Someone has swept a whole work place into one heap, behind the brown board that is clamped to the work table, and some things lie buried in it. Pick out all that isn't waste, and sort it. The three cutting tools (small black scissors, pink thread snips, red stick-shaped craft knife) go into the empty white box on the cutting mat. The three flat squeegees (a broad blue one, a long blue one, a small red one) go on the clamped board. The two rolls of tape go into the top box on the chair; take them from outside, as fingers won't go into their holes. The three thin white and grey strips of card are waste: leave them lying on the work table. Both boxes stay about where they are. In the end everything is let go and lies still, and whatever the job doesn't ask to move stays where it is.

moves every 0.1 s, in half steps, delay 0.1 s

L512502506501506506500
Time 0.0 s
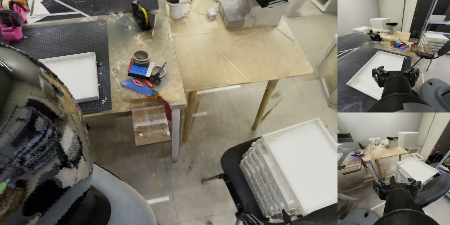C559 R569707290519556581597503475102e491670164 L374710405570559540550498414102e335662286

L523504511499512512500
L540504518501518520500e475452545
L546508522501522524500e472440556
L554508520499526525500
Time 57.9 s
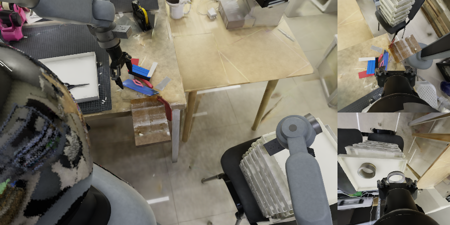C559 R610725348539585535459482589082e580669233 L456716408519597483470489405090e402580368

R542546486482500477490e503494521 L455510517517502516500
R529544486486498485490 L465508510511502513500e497488493
R514550493492500493490 L466508508511502513500e498492496
R517562494494500492490 L458510514514502515500
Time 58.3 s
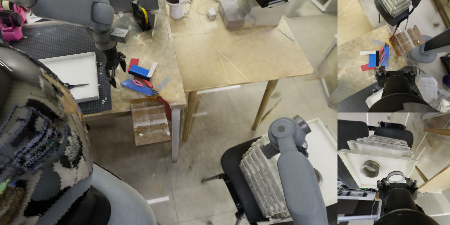C559 R616733346549583528457495590082e580668236 L448717411509599492470495405090e403577367

R505554493494500496490 L470506506507502510500
R501536493 L478504504506502508500
R503526501 L474506510509502509500
R499522498500500500520 L484504503505500506500
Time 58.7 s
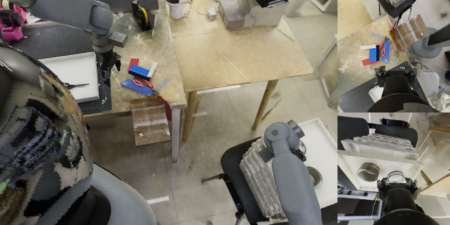C559 R618742346551582526457498590082e579671237 L441719414500600500468500405090e403576366

R498512496498500501520 L496500500
R499502498499500498518 L502498499
R500502500499500498506
hold
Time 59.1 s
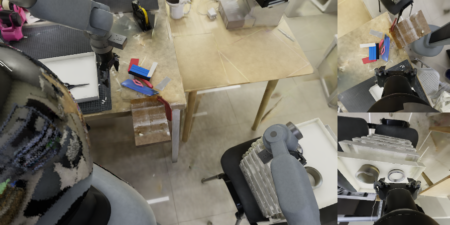C559 R618743345551582526458498591100e578671237 L440719414499600500469500405090e404575366

hold
hold
R496476497
R493450495
R493428499
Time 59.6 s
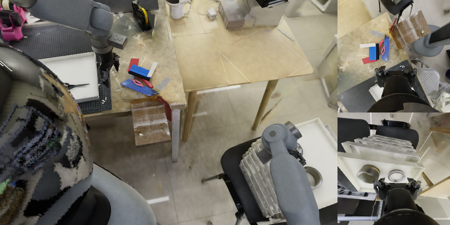C559 R616740344551582525457499591100e579670237 L441719414499600500469500405090e404575366

R493430499
R494442501
R496454500
R497468499
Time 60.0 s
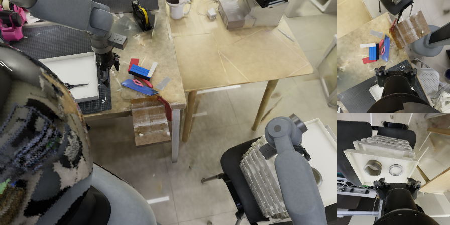C559 R615730344551582525457499590100e581668236 L441719414499600500469500405090e404575366

R497472499e514476497
R497474499e515474499
R502474499
R497482499
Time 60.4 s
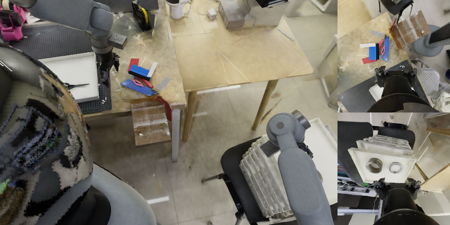C559 R614724344551582525457499590100e583664236 L441719414499600500469500405090e404575366

R499486498
R499486498
R500484500e513476498
R500484500e515472499
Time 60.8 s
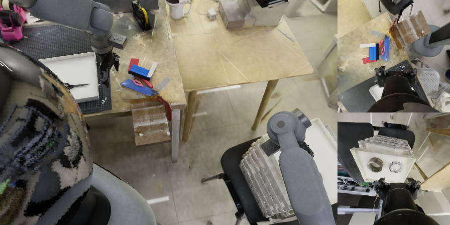C559 R614722343551582525457499590100e583663236 L441719414499600500469500405090e404575366

R502486499
R500494500
hold
hold
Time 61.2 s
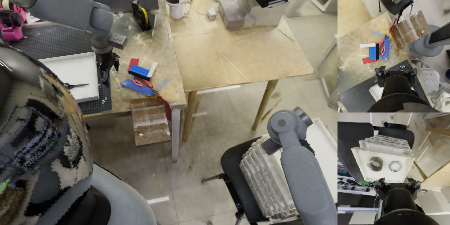C559 R614720343551582526457499590100e585660236 L441719414499600500469500405090e405576367

hold
L511504517498498501500
L523506533496496500500
L535510550496494500500
L540512560496494502500
L535508550496496502500
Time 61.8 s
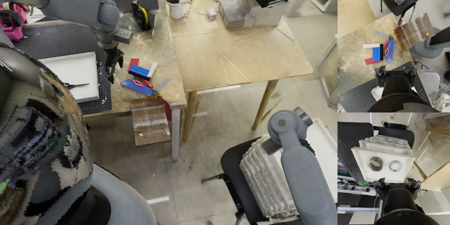C559 R614720343552582526457499590100e585660236 L446721422498600497473497404090e411582370

L533508550496494500500
L539510557496492500500
L535510554498494501500
L533506550498494501500
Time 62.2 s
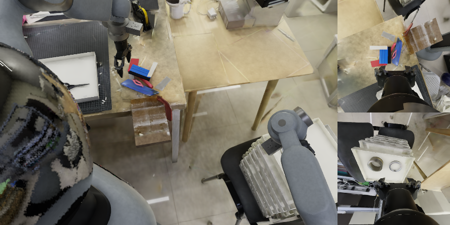C559 R614720343551582526457499590100e585660236 L454723432498600494477494403090e420592374

L530506543496494500500
L526506541
L519504535498496501500
L515502522
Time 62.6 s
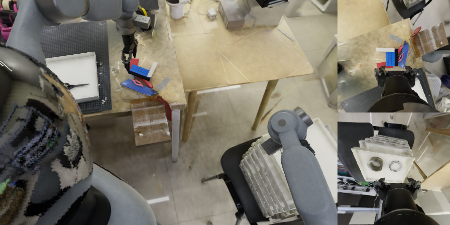C559 R614720343551582526457499590100e585660236 L458724439498600492480491402090e427601376

L513502518
L511502514497498499500
L510504511
L508504512
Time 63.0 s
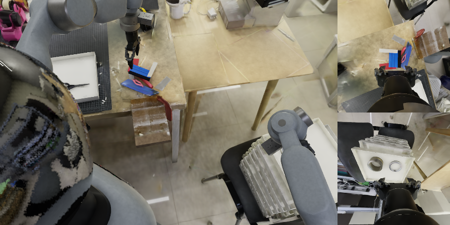C559 R614720343551582526457499590100e585660236 L460725442497600491481491402090e430607376

L509502509500498500500
L510504506
L507504505497498499500
L504504503
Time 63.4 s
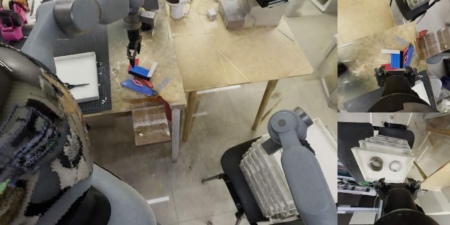C559 R614720343551582526457499590100e585660236 L462725445498600491482491402090e432611376

hold
L503500496
L502502495
L501502493
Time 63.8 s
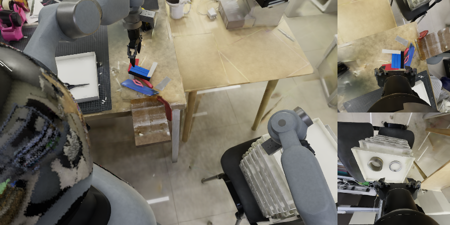C559 R614720343551582526457499590100e585660236 L462725445498600491483491402090e433613376

L500502496
hold
hold
hold
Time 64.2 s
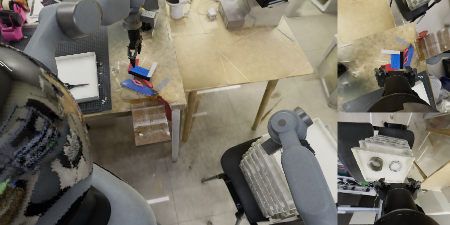C559 R614720343551582526457499590100e585660236 L463725445498599490483490402090e432613377

L503506496496500495500
L506512490492498488500
L505524487491496482500
L506528484488498479500
L507536483489498483500
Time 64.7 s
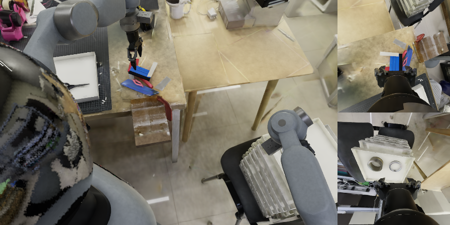C559 R614720343551582526457499590100e585660236 L465728442508598484482486403090e430617377

L507540488494498487500
L507536492497498493500
L505536496
L504524498
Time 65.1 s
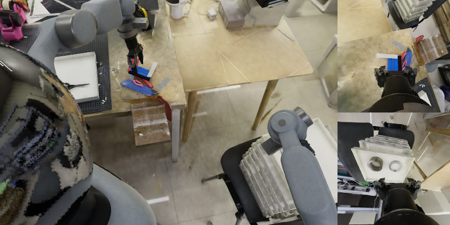C559 R614720343551582526457499590100e585660236 L466737439516596479482482403090e428624378

L506516499
L504508503502500499460
L504504503502500499460
L504502503502500499460
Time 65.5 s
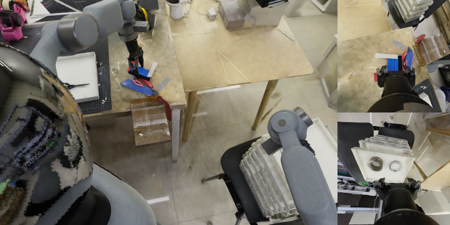C559 R614720343551582526457499590100e585660236 L466738438516596479482482403070e428626378

L501502502502500499460
L501502502502500499460
L499502503500500500460
L494490492
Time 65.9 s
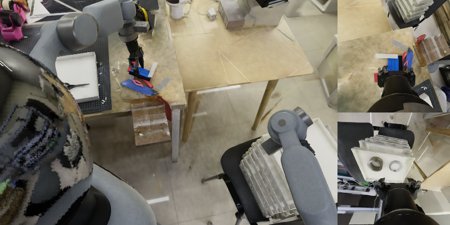C559 R614720343551582526457499590100e585660236 L467739439516596480482483403070e427624378

L489478481
L482452476
L478438468
L485436474
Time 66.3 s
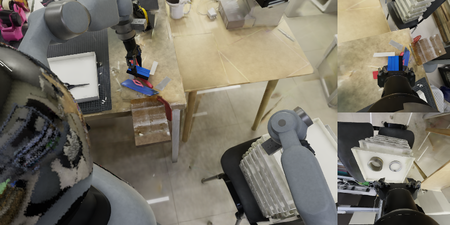C559 R614720343551582526457499590100e585660236 L464730435517597480482483403070e423613378

L490444480
L493472490e497464493
L495492498e503484496
L495502498
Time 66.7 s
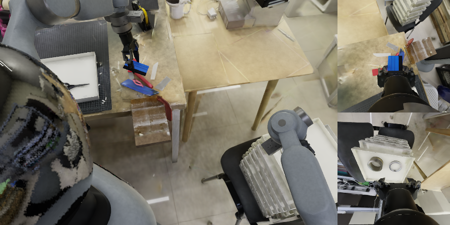C559 R614720343551582526457499590100e585660236 L463723432517596479482482403070e420603377

hold
hold
L499500503
L499500503
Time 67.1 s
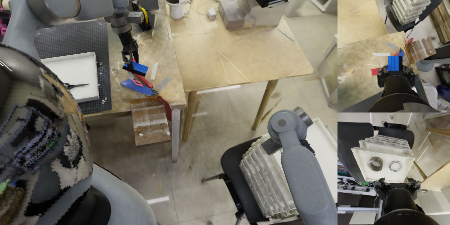C559 R614720343551582526457499590100e585660236 L463723432517596479482482403070e420602377

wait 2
L506500484501508497490
L513500467502516495490
L519502442498524492490
L519506429497530490490
